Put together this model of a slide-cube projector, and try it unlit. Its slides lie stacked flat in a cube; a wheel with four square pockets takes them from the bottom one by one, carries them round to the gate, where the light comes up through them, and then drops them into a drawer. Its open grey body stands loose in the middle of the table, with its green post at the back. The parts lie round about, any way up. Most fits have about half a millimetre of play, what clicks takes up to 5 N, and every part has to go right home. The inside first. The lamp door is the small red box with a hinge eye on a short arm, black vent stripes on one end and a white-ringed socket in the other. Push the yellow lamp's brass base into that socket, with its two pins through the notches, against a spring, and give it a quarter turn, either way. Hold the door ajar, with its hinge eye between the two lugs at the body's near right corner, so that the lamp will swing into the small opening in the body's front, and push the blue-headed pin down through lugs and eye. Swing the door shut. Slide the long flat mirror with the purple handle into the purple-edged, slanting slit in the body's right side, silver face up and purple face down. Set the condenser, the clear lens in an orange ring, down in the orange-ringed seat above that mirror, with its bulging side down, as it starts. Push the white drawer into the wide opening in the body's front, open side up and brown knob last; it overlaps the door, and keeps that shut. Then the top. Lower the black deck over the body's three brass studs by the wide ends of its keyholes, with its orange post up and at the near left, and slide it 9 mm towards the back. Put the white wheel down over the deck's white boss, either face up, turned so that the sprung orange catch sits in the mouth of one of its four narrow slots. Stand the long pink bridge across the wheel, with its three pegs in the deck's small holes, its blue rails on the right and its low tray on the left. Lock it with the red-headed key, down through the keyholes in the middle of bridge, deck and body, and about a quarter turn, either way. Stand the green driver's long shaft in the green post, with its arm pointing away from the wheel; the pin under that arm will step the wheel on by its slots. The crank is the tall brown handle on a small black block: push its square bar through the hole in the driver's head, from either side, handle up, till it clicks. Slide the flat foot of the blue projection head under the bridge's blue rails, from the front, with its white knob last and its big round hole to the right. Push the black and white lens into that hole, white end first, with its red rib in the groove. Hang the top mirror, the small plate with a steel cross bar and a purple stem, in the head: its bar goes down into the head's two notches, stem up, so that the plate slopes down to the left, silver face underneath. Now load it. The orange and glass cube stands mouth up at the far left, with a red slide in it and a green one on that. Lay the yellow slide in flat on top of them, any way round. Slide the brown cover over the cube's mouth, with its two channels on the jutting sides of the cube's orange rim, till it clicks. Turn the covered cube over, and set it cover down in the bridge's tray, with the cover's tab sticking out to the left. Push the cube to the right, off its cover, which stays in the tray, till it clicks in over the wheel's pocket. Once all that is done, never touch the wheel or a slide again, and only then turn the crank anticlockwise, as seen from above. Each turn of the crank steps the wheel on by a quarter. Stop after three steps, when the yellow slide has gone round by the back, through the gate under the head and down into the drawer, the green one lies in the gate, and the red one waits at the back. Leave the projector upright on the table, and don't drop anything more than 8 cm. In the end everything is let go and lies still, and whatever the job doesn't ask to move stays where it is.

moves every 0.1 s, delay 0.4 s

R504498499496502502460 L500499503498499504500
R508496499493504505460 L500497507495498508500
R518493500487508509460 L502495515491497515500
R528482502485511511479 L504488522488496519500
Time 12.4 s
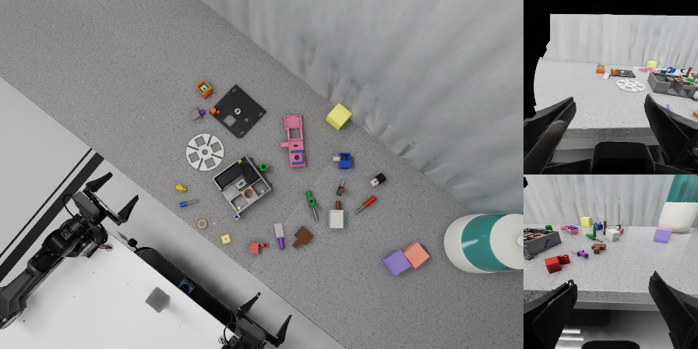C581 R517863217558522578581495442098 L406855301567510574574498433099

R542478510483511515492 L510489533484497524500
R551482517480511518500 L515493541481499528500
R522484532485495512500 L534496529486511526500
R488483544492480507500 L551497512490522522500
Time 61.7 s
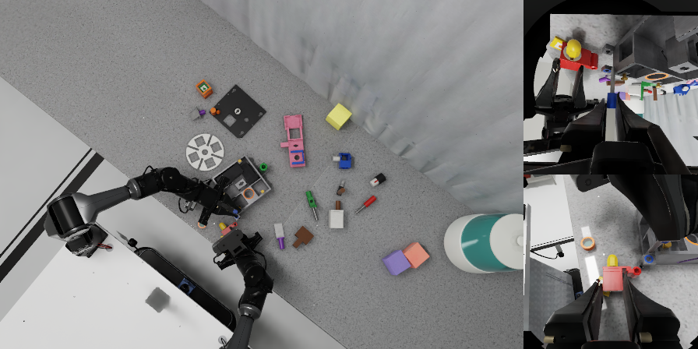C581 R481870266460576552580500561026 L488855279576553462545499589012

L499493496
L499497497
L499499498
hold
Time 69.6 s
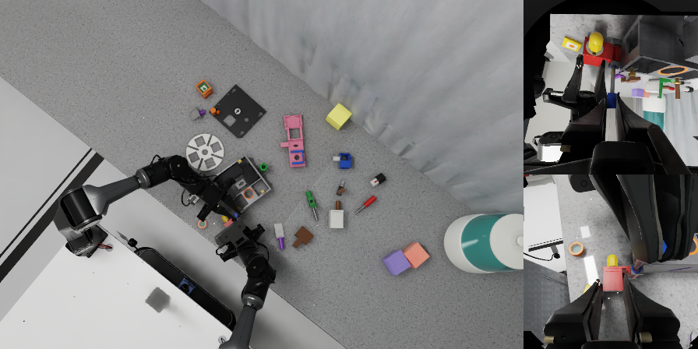C581 R483871272461576552579499561026 L487854277567549445562502578012

L501503500
L501503500
L501505500
L501506500
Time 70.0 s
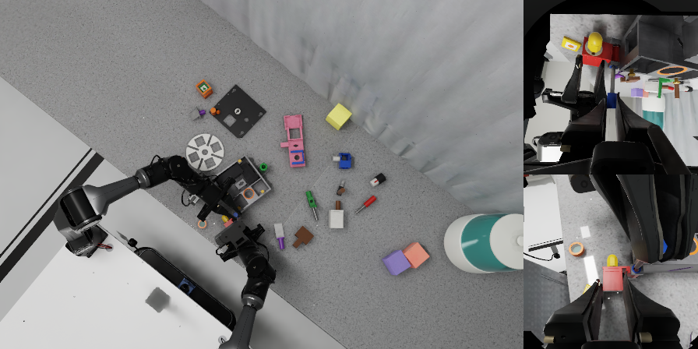C581 R483871272461576552579499561026 L488854277568549445562502578012

L501506500
L501507500
L501508500
L501509500
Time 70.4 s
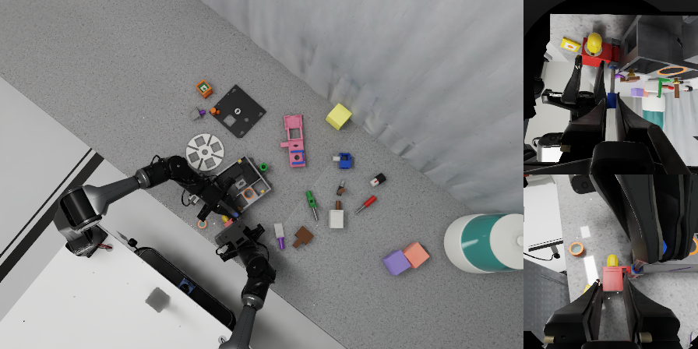C581 R483871272461576552579499561026 L488854277568549445562501578012

L501509500
L501508500
L501508501
L501508501
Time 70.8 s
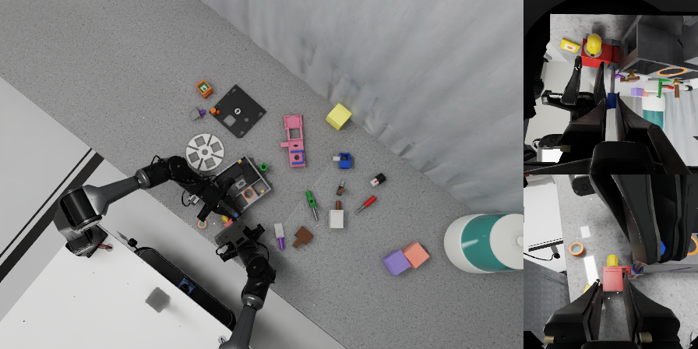C581 R483871272461576552579499561026 L488855277568548445562501578012

L501507500
L501506501
L500504501
L500503501
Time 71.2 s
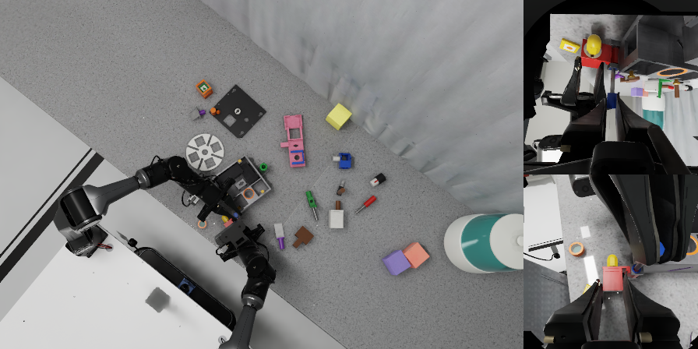C581 R483871272461576552579499561026 L488855277568548445562501578012

L500503501
hold
hold
hold
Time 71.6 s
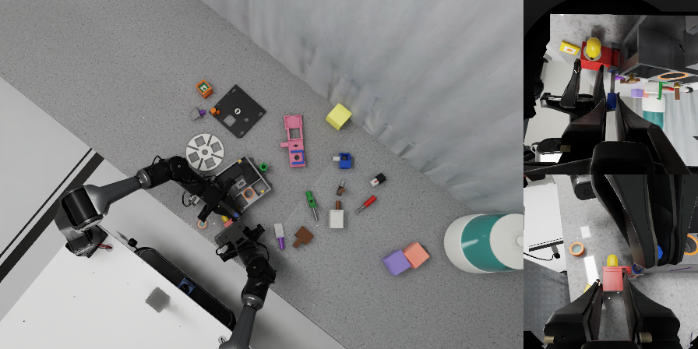C581 R483871272460576552579500561026 L488856277568548445562501578012

L500505500
L500508500
L500512501
L500514501
L500510501
L500506500
L500505500499500498490
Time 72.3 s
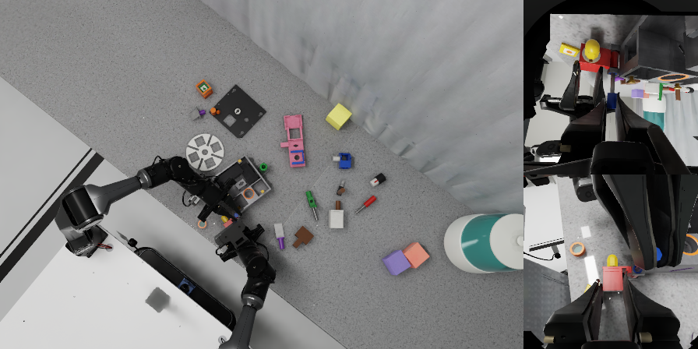C581 R482871272460576551579500562026 L488858276568549445563501578013

L500504500
L500503500
L500502499
L500501499
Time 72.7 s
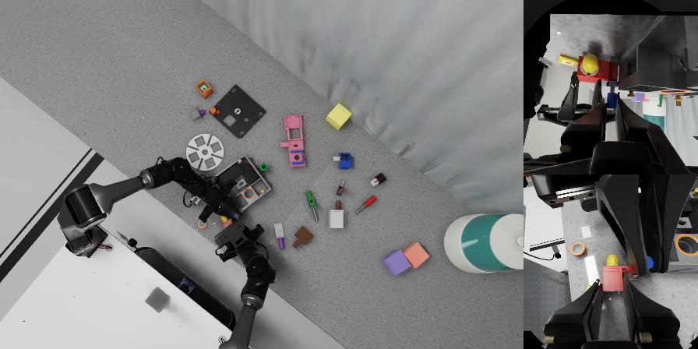C581 R482871272460576551579500562026 L488862276567549445563501578013

L500501499
hold
hold
hold
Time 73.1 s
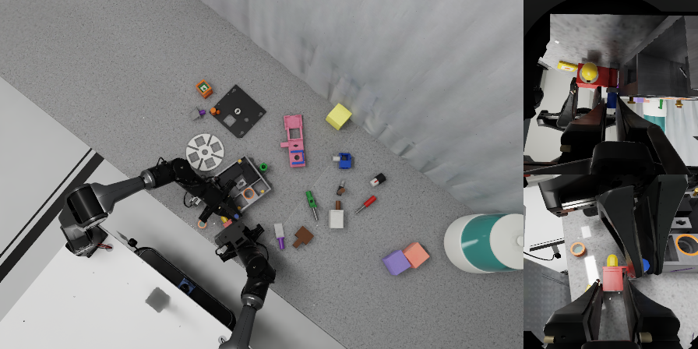C581 R482871272460576551579500562026 L488863276568549445563500578013

hold
L500499500500500500514
L501498499500500500511
L501498499500500500508
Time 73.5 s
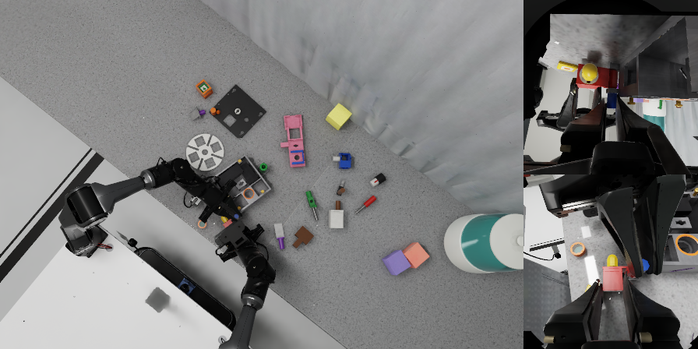C581 R482871272460576551579500562026 L488863276568549445563500578013

L500496499
L500496500
L500496500
L500496500
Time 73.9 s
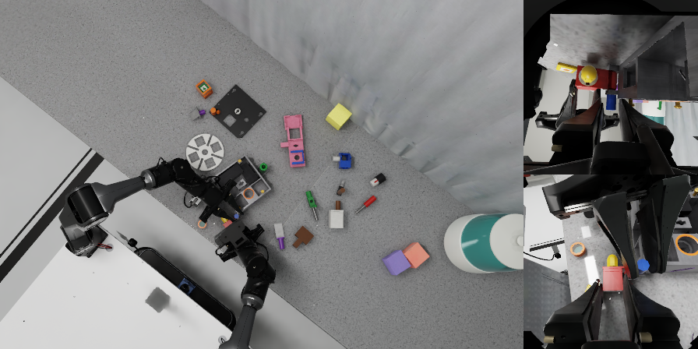C581 R482871272460576551579500562026 L488864277568549445562500578023

L500496500
L500497500
L500497499
L500497499
L500497500
L500497500
L500497500
L500497500
L500498499
L500498499
hold
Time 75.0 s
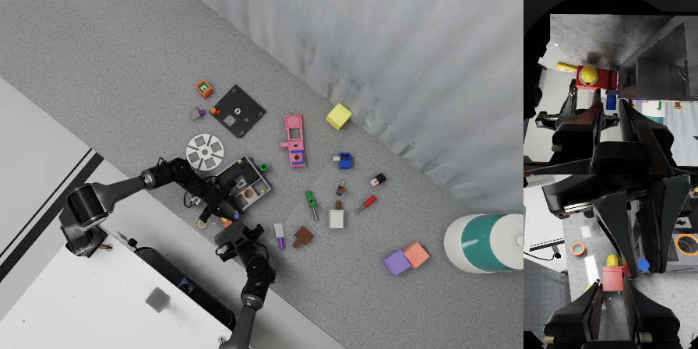C581 R482871272460576551579500562026 L488864277568549445562501578023

hold
hold
hold
L493494506
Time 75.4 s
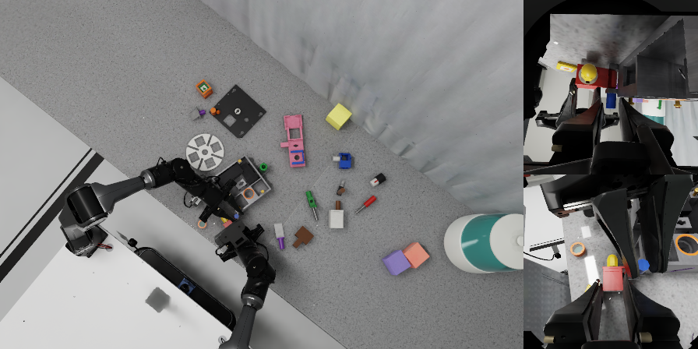C581 R482871272460576551579500562026 L488863277568549445562500578023

L486489511
L480488515508505496500
L477491518516509492500
L478497517525515488500
L480502515530519486500
L482505514533521485500
L484505514534522485500
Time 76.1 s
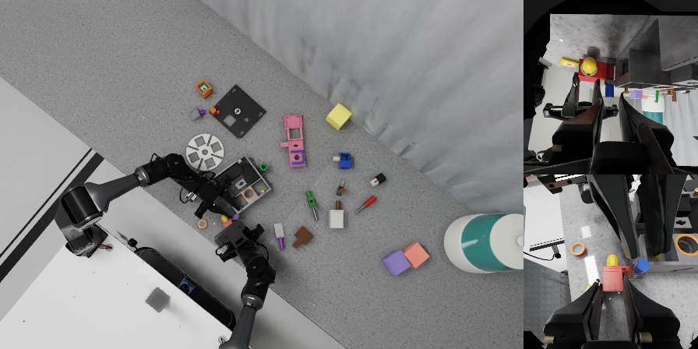C581 R482871272460576551579500562026 L484859281569549446565492576023

L485504515535522485500
L485504516535522485500
L486505516535523486500
L486505517535523486500
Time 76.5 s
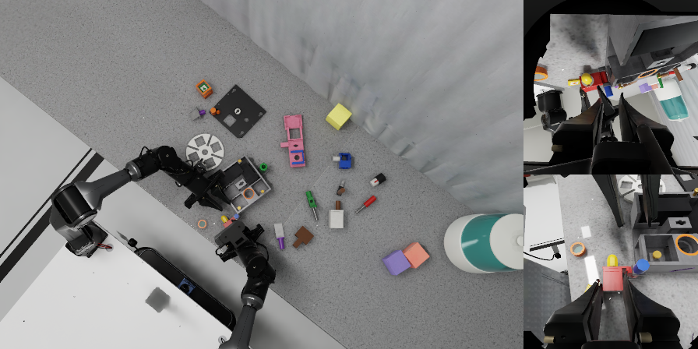C581 R482871272460576551579500562026 L478858287566555449575458552023

L486506518535524487500
L486506518535524487500
L486506519535525488500
L486506519535525489500
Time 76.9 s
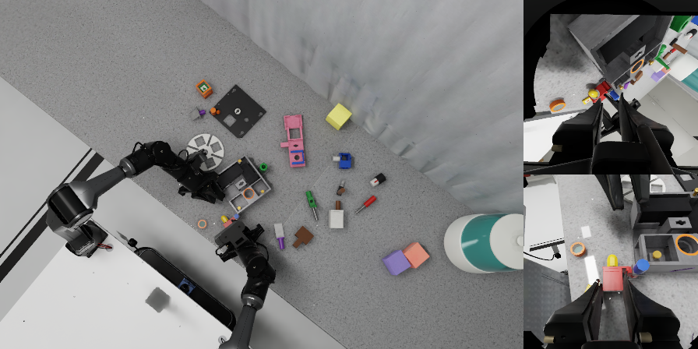C581 R482871272460576551579500562026 L474858292564562455573433511023

L486506520535525489500
L486506520535526490500
L486506521535526491500
L486506521535527492500
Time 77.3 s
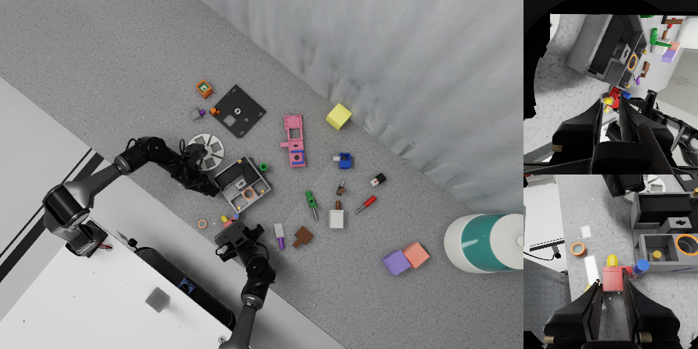C581 R482871272460576551579500562026 L470858297562568461559427466023

L486506522535527492500
L487506522535527493500
L487506523535528494500
L487506524535528494500
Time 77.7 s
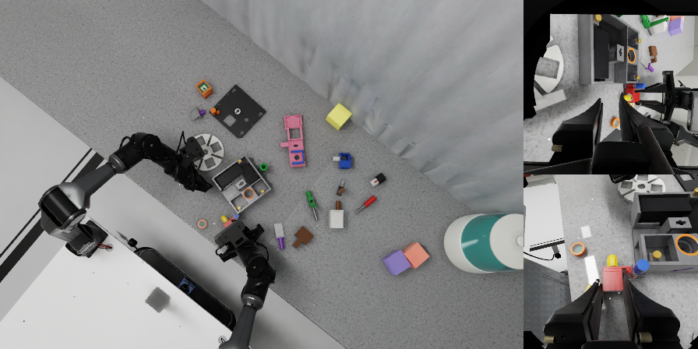C581 R482871272460576551579500562026 L465857302559574468534441427023

L489506524532525495500
L490506522529522496500
L493506520523517498500
L495506518519512499500
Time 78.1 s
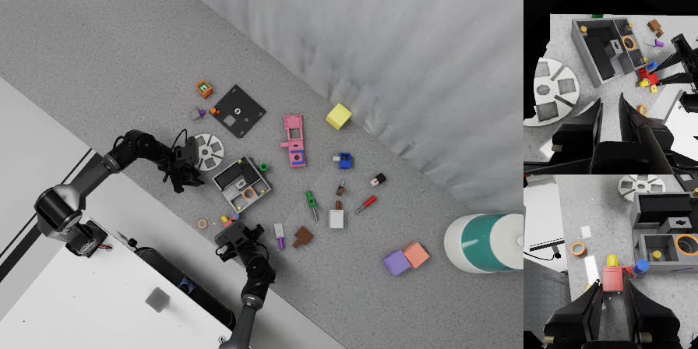C581 R482871272460576551579500562026 L461857306557579476502470405023

L498507515512506500500
L500506513508502500500
L502506512505499500500
L502506512504498499500
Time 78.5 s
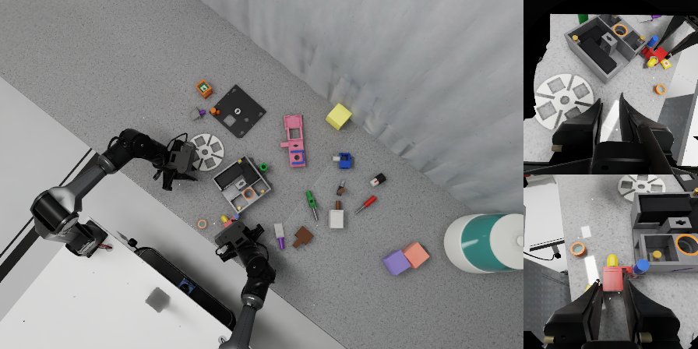C581 R482871272460576551579500562026 L457857308555581481477493403023

L502505512504498499500
L503506511504498500500
L502506509503498500500
L501505506
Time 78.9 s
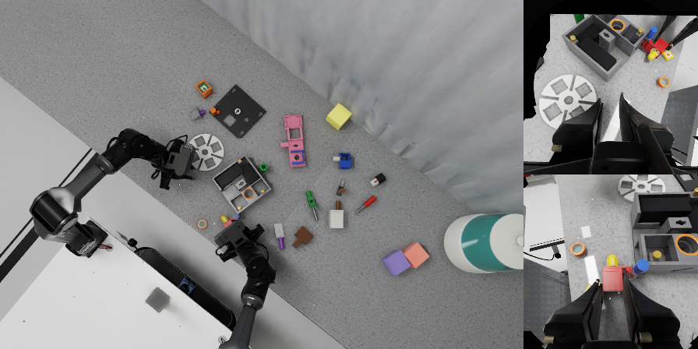C581 R482871272460576551579500562026 L456857309554582482474496404023

L501505503
L500505501
L500504500
L499502499
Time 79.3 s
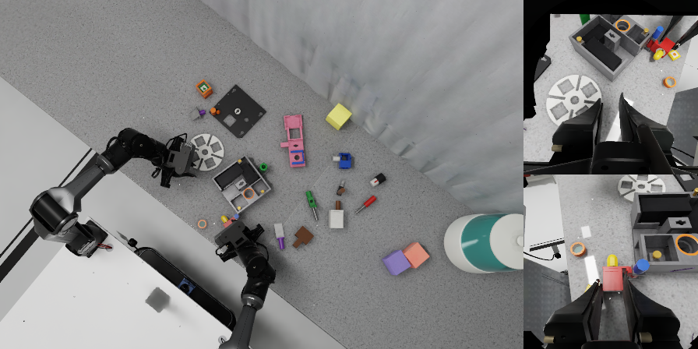C581 R482871272460576551579500562026 L457857311556582486475500403023

hold
hold
hold
hold
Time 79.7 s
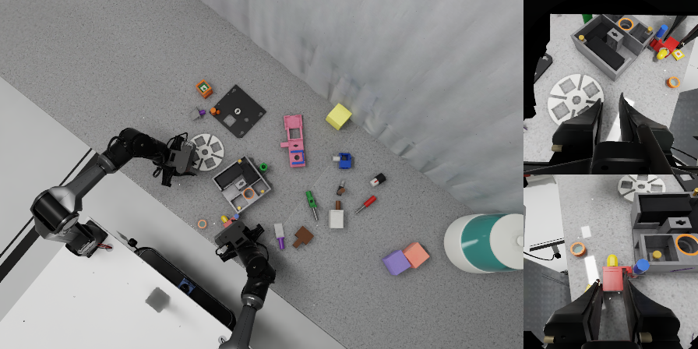C581 R482871272460576551579500562026 L457858312555582486476500403023

R498499501501508501490
R496499502501516502490
R494499504501523503490
R494499505501526502490
R494498506501527502490
R494498507501526501490
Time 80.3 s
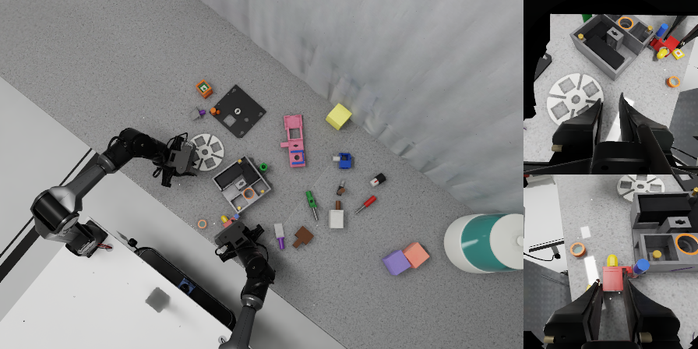C581 R482871272463576554582500557026 L457858312555582486476500403023

R495498507501526501490
R495498508502525500490
R496499506501522499490
R497499506502517499490
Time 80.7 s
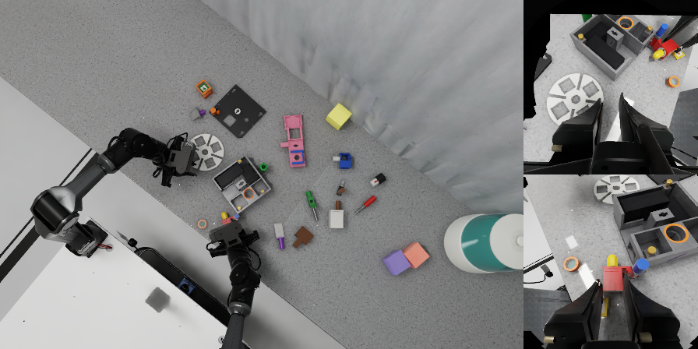C581 R481870274478575562595502531026 L457858312555582486476500403023

R496499506502518500490
R497499507501521500490
R497499508501524500490
R498499508501525499490
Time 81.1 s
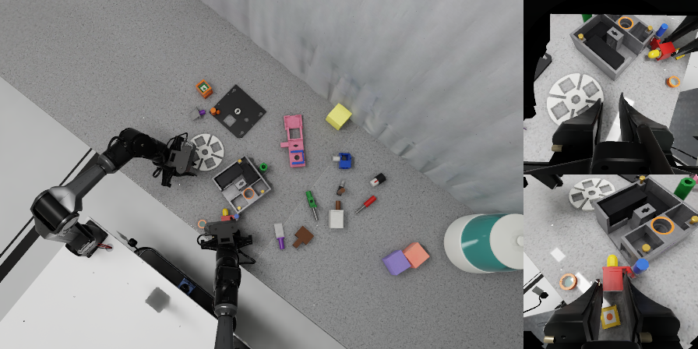C581 R480870275495575566600501506026 L457858312555582486476500403023

R499499508501525498490
R499499508501524498490
R500499508500524498490
R501499508500524497490
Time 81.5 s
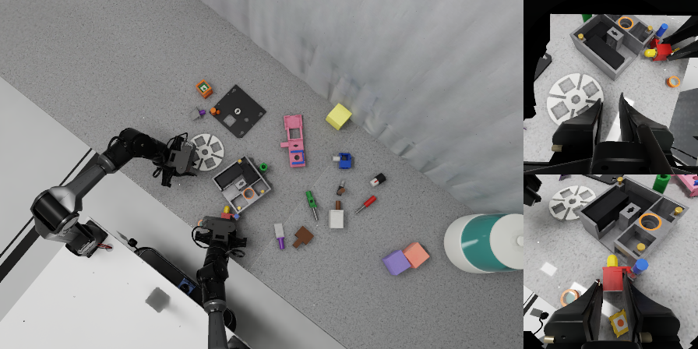C581 R479870277511575565598503479026 L457858312555582486476500403023

R501499508500524497490
R501499508501524497490
R502499508501523496490
R502499507501521496490
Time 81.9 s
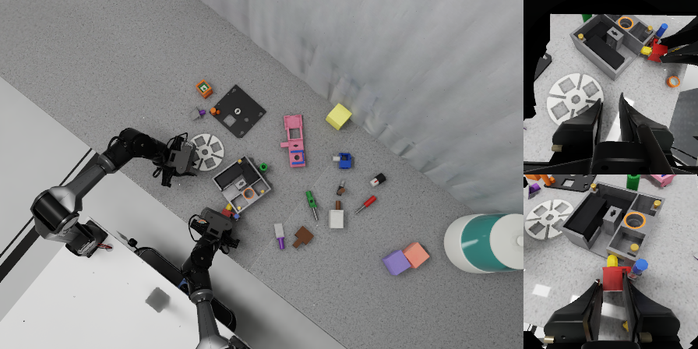C581 R480870280529576558588504452026 L457858312555582486476500403023

R502498506501519497490
R502498505501514497490
R501498504501511496490
R500499503501506496490
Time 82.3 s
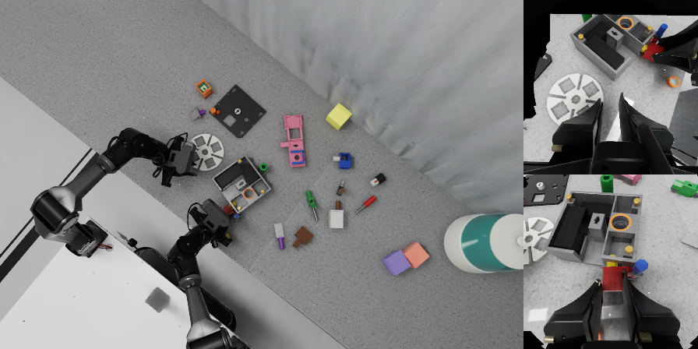C581 R481870282544576548570504429026 L457858312555582486476500403023

R500498502501502496490
R500498502502501497490
R500498502502500497490
R500498502502500497490
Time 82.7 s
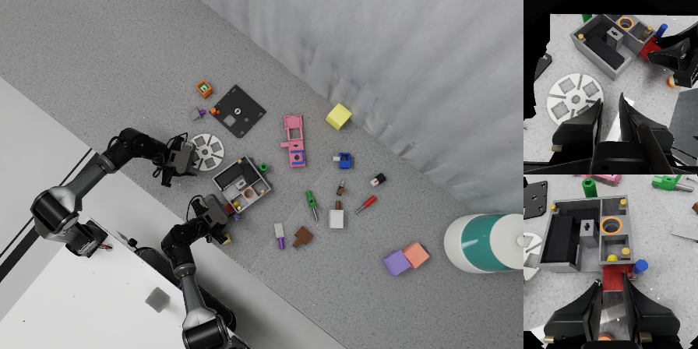C581 R481870282551576540559503420026 L457858312555582486476500403023

R500498502502500497490
R499498502502501497490
R500498502502500497490
R500498502
R500498502
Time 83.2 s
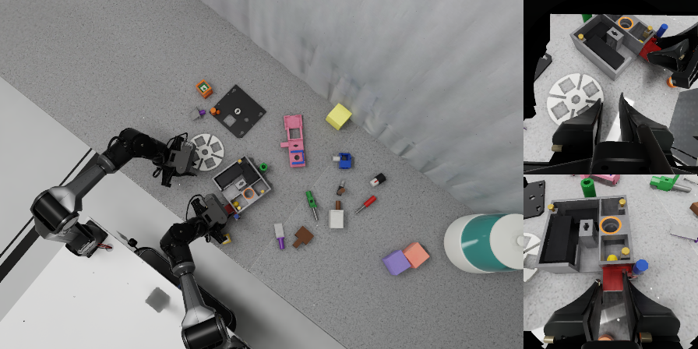C581 R481870282551576540559502419026 L457858312555582486476500403023

R500498501
R500498501
R500498501
R500498501
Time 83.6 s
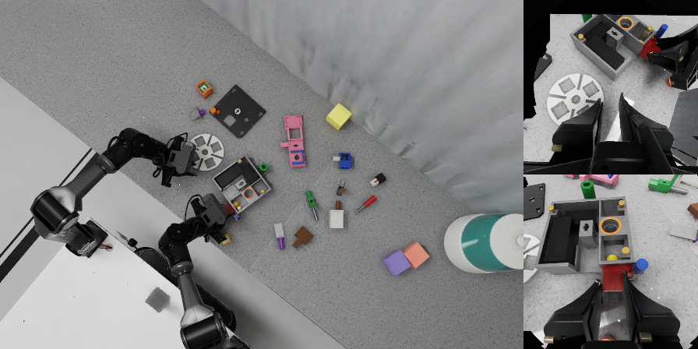C581 R481870283553575540558502419026 L457858312555582486476500403023

R500498501
R500498501500500500514
R500499500501500500511
R500499500501500500508
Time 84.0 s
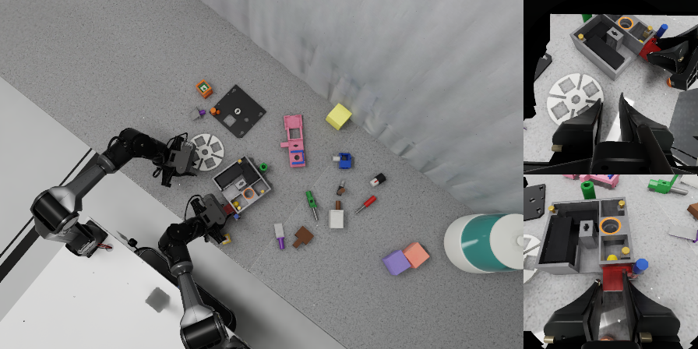C581 R481870283553575540558502419026 L457858312555582486476500403023

R501497500
R502495500
R502495500
R502495500
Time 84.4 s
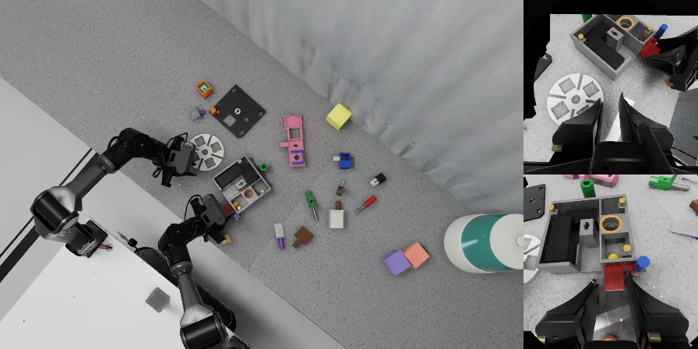C581 R480871283552575540557504418036 L457858312555582486476500403023

R502496500
R502496500
R502496500
R501497501
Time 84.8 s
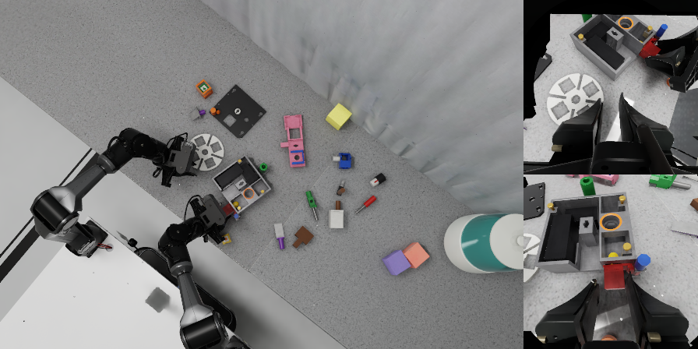C581 R480872283552575540558503419036 L457858312555582486476500403023

R501497501
hold
hold
hold
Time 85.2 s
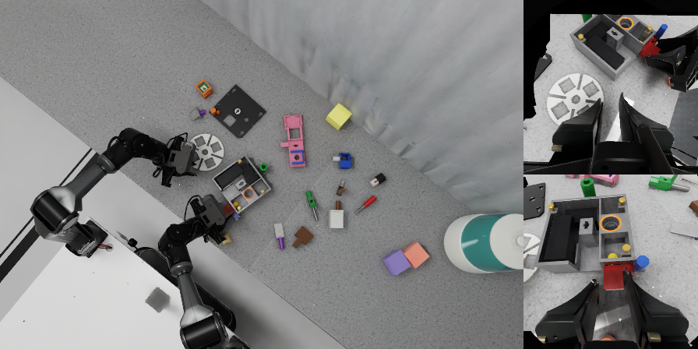C581 R481871283553575540558503419036 L457858312555582486476500403023

hold
R493496495
R486491489
R494483480492494501500 L504501493
R505478474485489501500 L508501485
R525477469477481503500 L513501473500499501500
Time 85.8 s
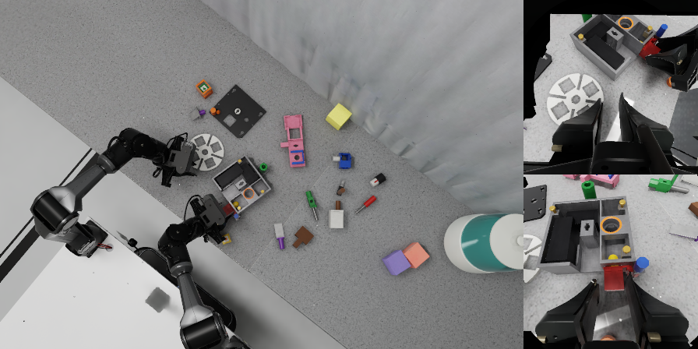C581 R481870282553574541558503419036 L457858312555582486476500403023

R540480467473476504500 L518501465
R547487467473470506500 L520501463
R548495467474466507500 L521502464500497499500
R547503470477463509500 L518501471501497499500
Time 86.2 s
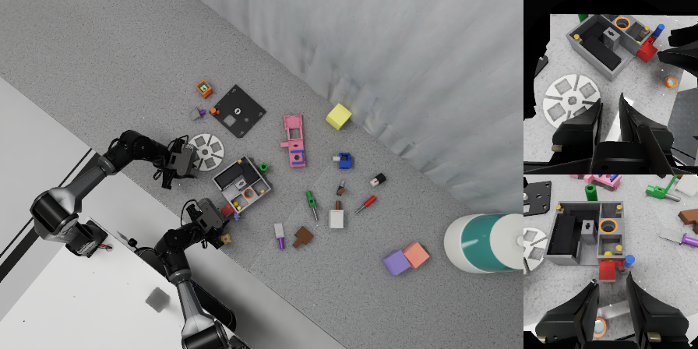C581 R482862276549579537566494425036 L458858307554583485475500403023

R546508474480462511500 L515501478501497499500
R545515479484460513500 L509500489501497499500
R543520483488459515500 L506500497501497499500
R537525489493463515500 L504500502502498499500
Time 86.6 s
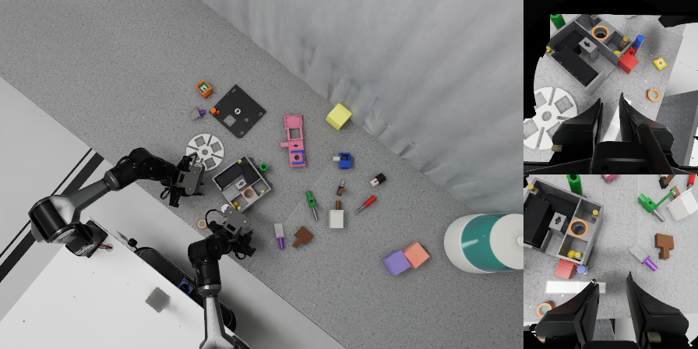C581 R500856264534591525587480455036 L464859294554583485475499403023

R531529494498467515500 L504499503
R515533504499479514500 L504499503
R503534511499488513500 L504499503
R494525515500496510500 L503499503
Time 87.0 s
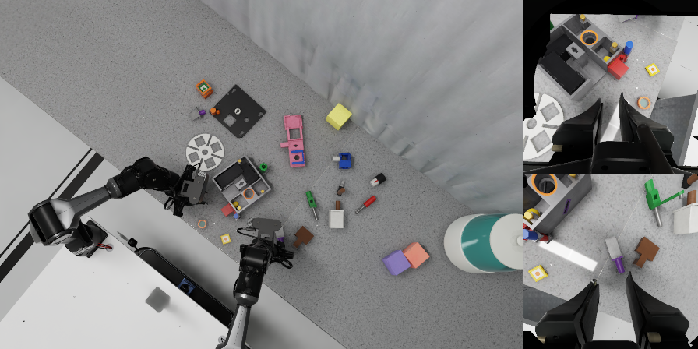C581 R518858255513597518599487499036 L465859291554583486477498403023

R490516516502499508500 L502499502
R491509515504502507500
R491506514505502506500
R491507514505503506500
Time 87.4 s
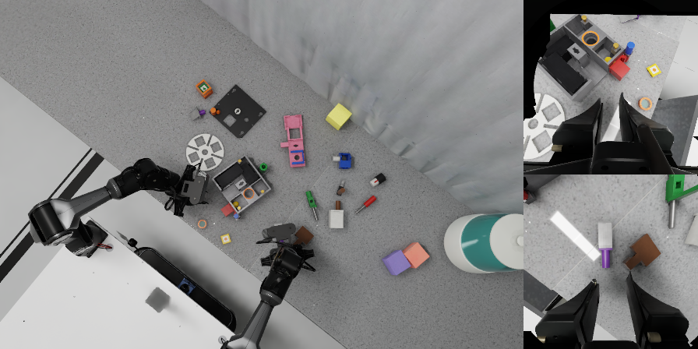C581 R524866253501599513598496520036 L466859292554583487477500403023

R491507514505503506500
R492506512504502506500
R494504508503502504500
R496502504502501503500
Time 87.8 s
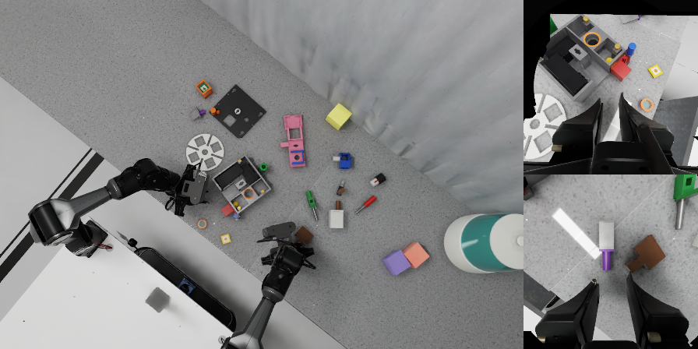C581 R524867254501599513598497520036 L466859292554583488478500403023

R498501501
hold
hold
hold
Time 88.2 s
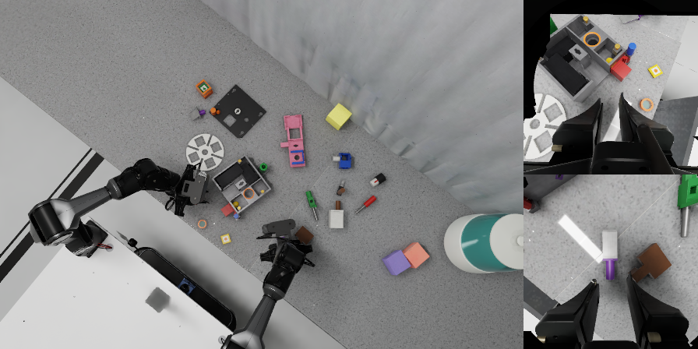C581 R522868257497599517598500518036 L466859292554583488478500403023

hold
hold
R499504501
R499509503
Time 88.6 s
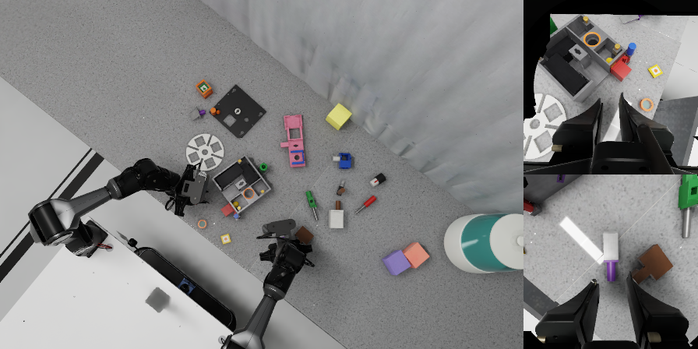C581 R522869257496599517598501518036 L466859292554583488478500403023

R498513504
R498516504499501500500
R497514504
R498512503
R498509502
R498508502
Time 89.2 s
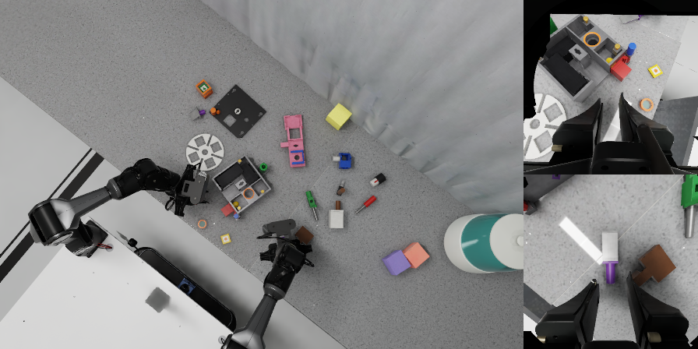C581 R522872257496598517598501517036 L466859292554583488478500403023

R498505501
R498503501
R498502501
R498502501
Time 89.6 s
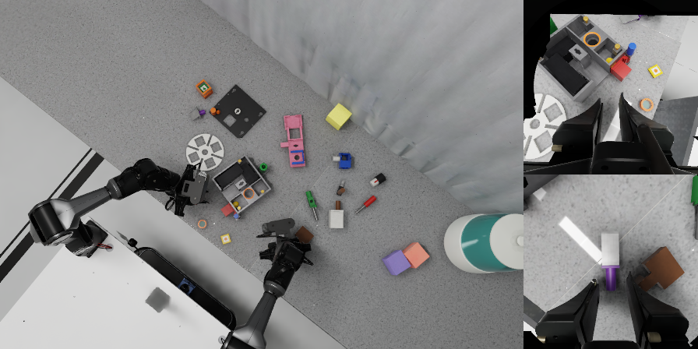C581 R522875258496599517599501517036 L466859292554583488478500403023

R498502501
hold
hold
hold
hold
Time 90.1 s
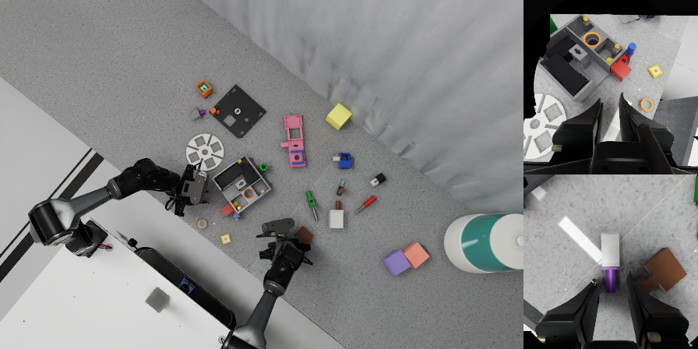C581 R521876258496599516599501517036 L466859292554583488478500403023

hold
R501500500500499500465
R501500500500499500465
R501499500500499500480
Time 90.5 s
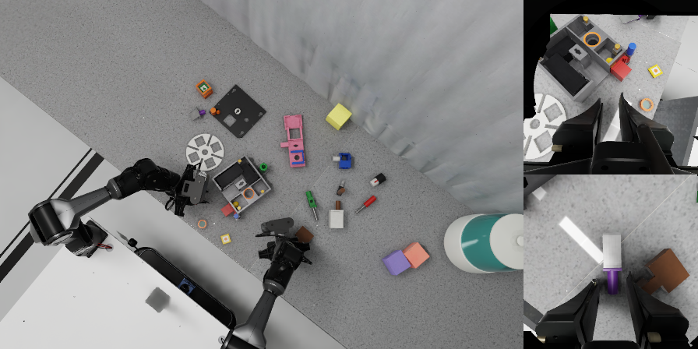C581 R521876258496599516599501517036 L466859292554583488478500403023

R501499500500500500488
R501499500500500500488
R501499500500500500488
R501499500
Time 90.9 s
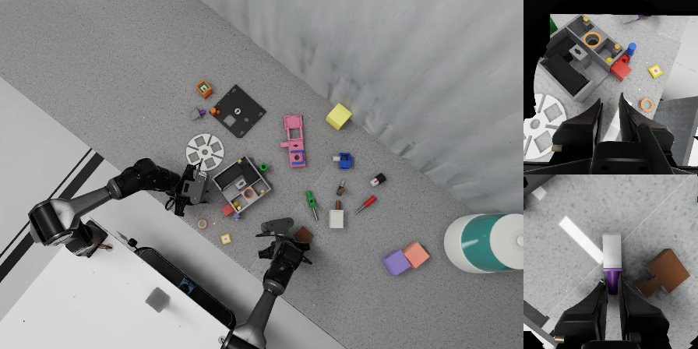C581 R521876258496599516599501517013 L466859292554583488478500403023

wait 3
R500490499
R500480499
R498480502499500490490
R496483505499500479490
R494487513503498468490
R494490519507495463490
R495491524513489464490
